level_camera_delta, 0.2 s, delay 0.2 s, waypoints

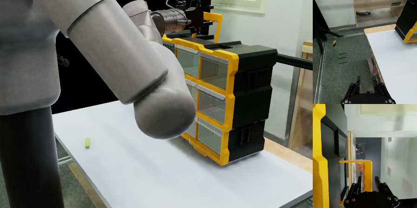R 149 98 925, 70 -1 72, -1 -100 0, 35. L -361 310 1217, 77 57 29, 35 0 -94, 31. Camera 478, 0 37 93, 100 0 0

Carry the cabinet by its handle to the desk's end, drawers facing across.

R501502502500500501465 L497500502500499500501
